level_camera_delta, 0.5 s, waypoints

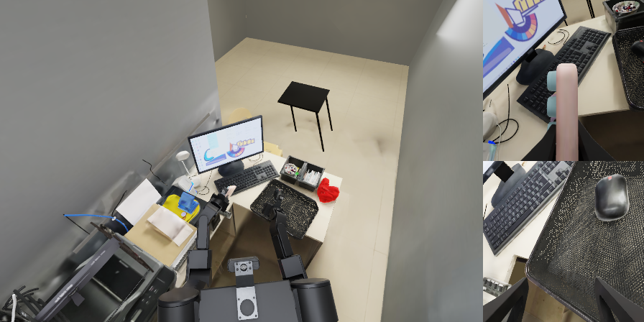R 123 1168 663, -18 65 74, 88 44 -17, 62. L -123 1088 695, 35 48 81, 83 25 -50, 15. Camera 1316, -2 75 66, 100 3 0

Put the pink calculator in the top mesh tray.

R490470430499479565487 L520480350569517508485
